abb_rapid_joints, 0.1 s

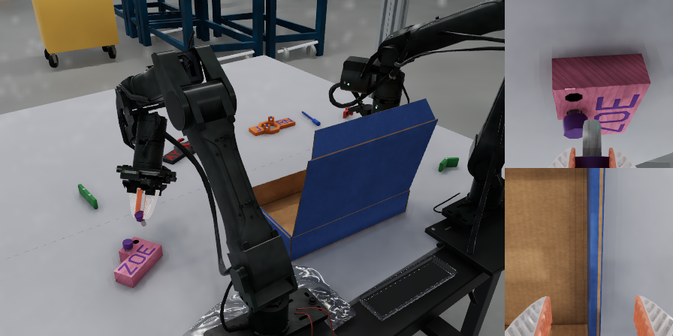R joints 32 83 57 -63 1 33, 206 -171 111, 2 -1 -100, -4 -100 1, 45. L joints 4 129 101 -88 -23 52, 332 360 84, -40 40 -82, -81 -58 11, 18. Camera -404 589 625, 71 -48 -51, -56 -83 0
T_ROB_R: MoveAbsJ [31.8,82.8,56.9,-63.2,1.2,33.1], vmax, fine, tool0;
T_ROB_R: g_MoveTo 44.7;
T_ROB_L: MoveAbsJ [4.1,129.0,101.5,-87.9,-23.2,52.3], vmax, fine, tool0;
T_ROB_L: g_MoveTo 17.8;

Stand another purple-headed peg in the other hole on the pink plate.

T_ROB_R: g_MoveTo 45.4;
T_ROB_L: MoveAbsJ [2.6,129.8,98.7,-86.6,-32.6,48.4], vmax, fine, tool0;
T_ROB_L: g_MoveTo 3.8;
